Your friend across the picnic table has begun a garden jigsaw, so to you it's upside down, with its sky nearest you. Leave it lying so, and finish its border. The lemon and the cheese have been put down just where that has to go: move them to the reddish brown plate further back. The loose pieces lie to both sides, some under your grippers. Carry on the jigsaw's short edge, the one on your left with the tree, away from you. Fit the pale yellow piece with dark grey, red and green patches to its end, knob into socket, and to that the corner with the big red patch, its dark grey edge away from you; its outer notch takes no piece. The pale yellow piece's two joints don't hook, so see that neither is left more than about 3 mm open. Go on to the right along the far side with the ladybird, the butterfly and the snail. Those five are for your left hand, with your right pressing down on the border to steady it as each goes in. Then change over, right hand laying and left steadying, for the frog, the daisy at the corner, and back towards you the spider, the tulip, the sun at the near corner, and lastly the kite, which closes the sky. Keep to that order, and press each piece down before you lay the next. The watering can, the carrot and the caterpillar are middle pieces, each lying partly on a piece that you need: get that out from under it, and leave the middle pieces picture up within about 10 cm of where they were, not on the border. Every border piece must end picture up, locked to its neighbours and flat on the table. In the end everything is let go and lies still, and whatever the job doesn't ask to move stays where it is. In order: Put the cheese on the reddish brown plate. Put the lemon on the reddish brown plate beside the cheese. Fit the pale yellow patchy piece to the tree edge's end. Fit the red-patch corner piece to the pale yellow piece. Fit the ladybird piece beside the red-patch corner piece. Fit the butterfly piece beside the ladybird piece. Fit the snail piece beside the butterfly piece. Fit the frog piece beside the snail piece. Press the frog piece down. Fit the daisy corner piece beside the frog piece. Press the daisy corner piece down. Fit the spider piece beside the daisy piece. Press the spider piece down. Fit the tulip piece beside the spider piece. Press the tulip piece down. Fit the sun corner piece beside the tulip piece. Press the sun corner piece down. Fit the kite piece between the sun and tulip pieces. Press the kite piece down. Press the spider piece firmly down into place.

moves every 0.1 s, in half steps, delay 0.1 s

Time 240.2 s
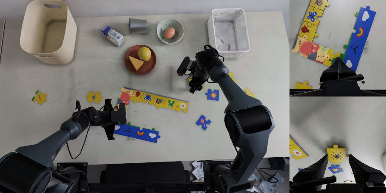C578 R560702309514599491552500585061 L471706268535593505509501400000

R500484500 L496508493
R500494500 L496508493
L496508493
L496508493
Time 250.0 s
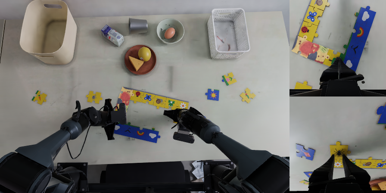C578 R539704271505599516403501522020 L471706268535593505509501400000

L496508493
R497496503 L496508493
R499494504 L496508493
R500494503 L496508493
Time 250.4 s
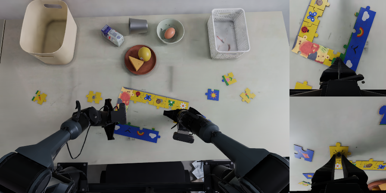C578 R539705271505599516402501522016 L471706268535593505509501400000

R499494501 L496508493
R499500501 L494508494
R499506501 L494508494
R499510501 L496508493
R501514499 L496508493
R501512499 L496508493
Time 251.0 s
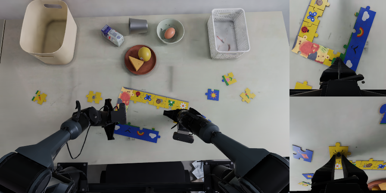C578 R539705272504598517403500522016 L471706268535593505509501400000

R501512499 L494508494
R500512497 L494508494
R500512497 L496508493
R501512499 L496508493
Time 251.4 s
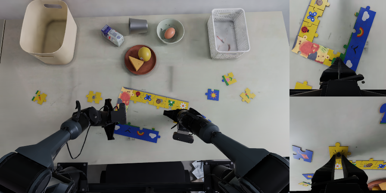C578 R539705272504598517403500523016 L471706268535593505509501400000

R501512499 L496508493
R500512497 L496508493
R500512497 L496508493
R501512499 L494508494
R500512497 L494508494
R500512497 L496508493
R501512499 L496508493
R501512499 L496508493
R500512497 L494508494
R501486496 L494508494
R501458496 L496508493
R503460494 L496508493
R500468497 L496508493
R500478497499514501540 L496508493
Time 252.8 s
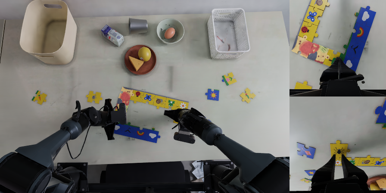C578 R539701272504598518402500522016 L471706268535593505509501400000

R499478499499528501540 L494508494
R500482500499540501534 L494508494
R501486501499542501515 L496508493
R527490519500540503505 L496508493
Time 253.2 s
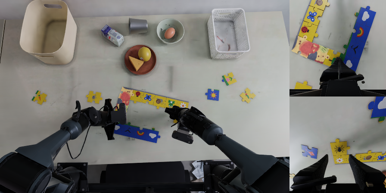C578 R540699272507598517407500536062 L471706268535593505509501400000

R549494536499536501500 L496508493
R556496540499530501500 L494508494
R561496544499528499500 L496508493
R563498544497528500500 L496508493
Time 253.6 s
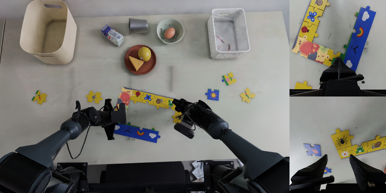C578 R547699277508598516416498554065 L471706268535593505509501400000

R561498541497526500500 L496508493
R562498543497526500500 L494508494
R565498546496526499500 L494508494
R561498541496524499500 L496508493
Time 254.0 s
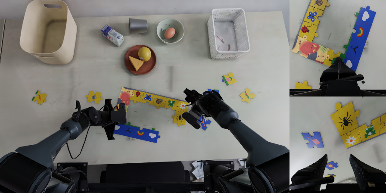C578 R558699285511598515426498567065 L471706268535593505509501400000

R561498541497526500500 L496508493
R563498541497528500500 L496508493
R559498540497526500500 L494508494
R561496541497528500500 L494508494
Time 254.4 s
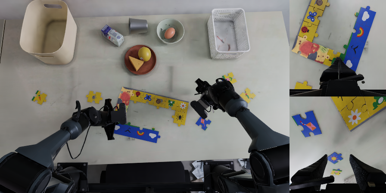C578 R567699292513598513435499576065 L471706268535593505509501400000

R563496544497530500500 L496508493
R558498538496528501500 L496508493
R559498540497528503500 L496508493
R563498541497530503500 L494508494
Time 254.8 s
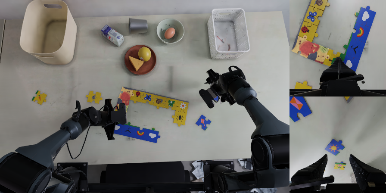C578 R579698300516598510449499586065 L471706268535593505509501400000

R558496538497528503500 L494508494
R554496537499518501500 L496508493
R548498534496510501500 L496508493
R542500531 L496508493
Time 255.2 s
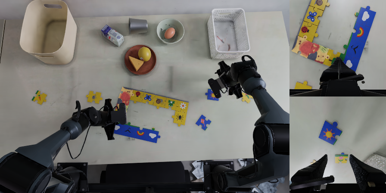C578 R589698308517598509461499592065 L471706268535593505509501400000

R537498526 L496508493
R523498514 L496508493
R517500511 L494508494
R514502511 L494508494
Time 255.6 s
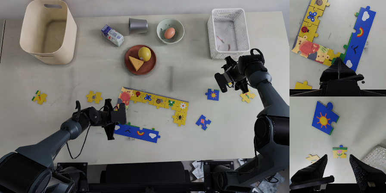C578 R596699312517598507462500593065 L471706268535593505509501400000

R513504510 L496508493
R513502510 L496508493
R511502509 L496508493
R510502510 L494508494
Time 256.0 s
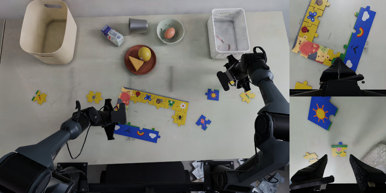C578 R598700314517598507462500593065 L471706268535593505509501400000

R508502509 L494508494
R506500506 L496508493
L496508493
L496508493
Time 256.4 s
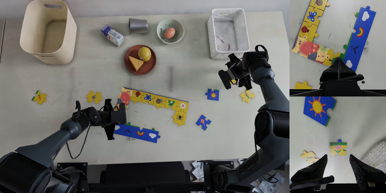C578 R600701316517598507462500593065 L471706268535593505509501400000

L494508494
R496498499 L494508494
L496508493
L496508493
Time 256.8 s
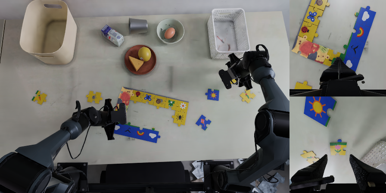C578 R600700316516598507462500593065 L471706268535593505509501400000

L496508493
L496508493
L496508493
L494508494
L494508494
L496508493
L496508493
R500510500 L496508493
R501520499 L494508494
R503526500 L494508494
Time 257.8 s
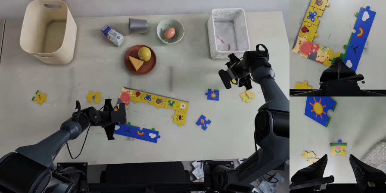C578 R600701315516599506462501593065 L471706268535593505509501400000

R501528501 L496508493
R500524503 L496508493
R500520503 L496508493
R500516500 L494508494
